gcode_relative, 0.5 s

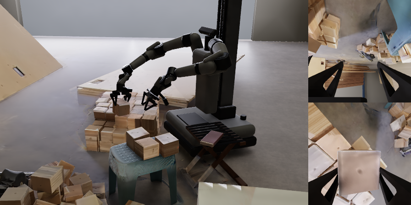R 538 -169 314, 11 39 -91, 92 31 25, 86. L 470 153 408, 60 -8 -80, 12 99 -1, 89. Camera 972 1779 1050, -31 -89 -34, -95 33 0

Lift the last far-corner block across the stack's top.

T1 G91 G1 X-72.0 Y32.4 Z-3.1 A-0.5 B4.3 C32.7 S45.6
T2 G91 G1 X0.0 Y-0.2 Z-0.4 A0.0 B-0.3 C0.0 S89.8
